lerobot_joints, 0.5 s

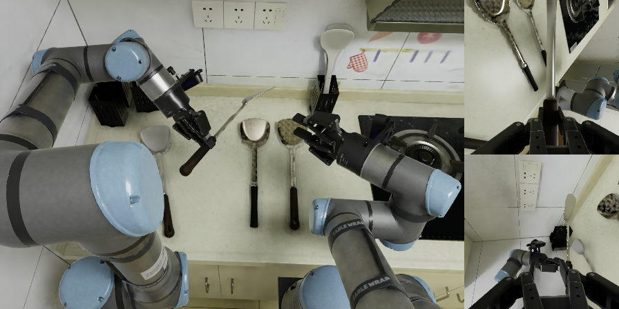R joints -91 -65 -153 20 140 75, 325 -185 349, 63 75 -21, -13 -16 -98, 42. L joints -81 -92 -109 -109 58 52, 355 26 217, -44 -61 -66, -32 -58 75, 24. Camera -157 -55 994, 53 2 -85, 4 -100 0
{"right_j1.pos": -91.3, "right_j2.pos": -65.1, "right_j3.pos": -153.3, "right_j4.pos": 19.7, "right_j5.pos": 140.0, "right_j6.pos": 74.9, "right_grip.pos": 48, "left_j1.pos": -81.0, "left_j2.pos": -91.8, "left_j3.pos": -108.6, "left_j4.pos": -108.8, "left_j5.pos": 57.7, "left_j6.pos": 51.6, "left_grip.pos": 27}

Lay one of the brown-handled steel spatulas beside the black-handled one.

{"right_j1.pos": -87.9, "right_j2.pos": -66.3, "right_j3.pos": -153.4, "right_j4.pos": 22.1, "right_j5.pos": 136.8, "right_j6.pos": 76.5, "right_grip.pos": 48, "left_j1.pos": -87.6, "left_j2.pos": -111.6, "left_j3.pos": -93.4, "left_j4.pos": -158.2, "left_j5.pos": 41.2, "left_j6.pos": 90.7, "left_grip.pos": 0}
